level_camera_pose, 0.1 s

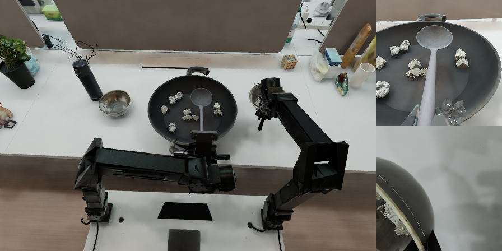R 297 724 560, 19 83 52, -35 55 -76, 5. L 34 633 373, 4 29 96, 100 5 -5, 15. Camera 855, -1 83 56, 100 2 0
R574681390519583552465555424005 L508658343504529596600505495015

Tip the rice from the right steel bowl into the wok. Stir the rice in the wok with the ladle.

R568668396514574565499566425000 L499655346514538591598507482000
